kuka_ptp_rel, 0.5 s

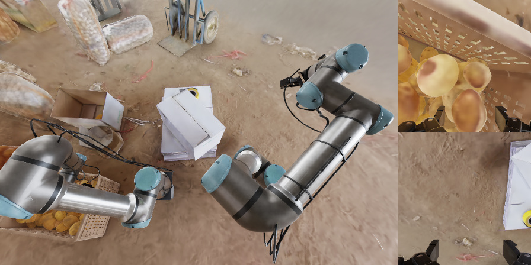R joints 44 -126 111 -95 -70 -42, 375 -374 717, 47 0 -88, 1 100 1, 87. L joints 168 -58 120 -143 -94 -117, -16 781 205, 4 -18 -98, 27 -95 18, 71. Camera -157 46 1299, 45 1 -89, 0 -100 -2

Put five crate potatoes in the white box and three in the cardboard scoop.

R: GRIP(87.3)
L: PTP_REL {A1 0.28, A2 0.18, A3 -0.23, A4 0.23, A5 -0.42, A6 0.38}
L: GRIP(32.2)
